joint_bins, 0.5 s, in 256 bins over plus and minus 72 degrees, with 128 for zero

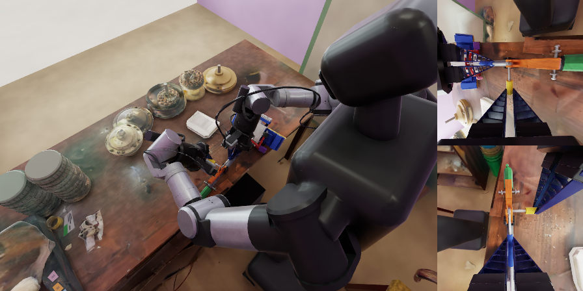R joints -43 -29 41 -94 -63 78 -134, 333 8 66, -7 52 -85, 100 9 -3, 12. L joints -45 24 -13 -64 68 94 -109, 385 80 71, -23 -57 -79, -10 82 -56, 14. Camera 49 386 910, 37 -39 -85, -72 -69 0

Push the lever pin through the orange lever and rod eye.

128 128 128 128 128 128 128 0 130 128 128 126 128 128 127 0
